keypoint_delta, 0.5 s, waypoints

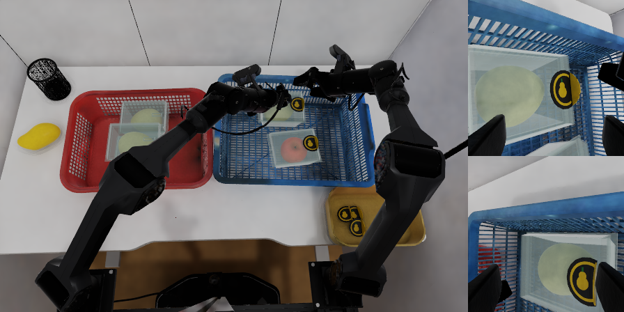R 222 746 522, -62 69 38, 75 66 3, 71. L 137 758 479, 63 67 39, 76 -65 -10, 71. Camera 902, 3 92 39, 100 -3 0

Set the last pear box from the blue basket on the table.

R508514495505512491499505483 L470506527494498520488506501
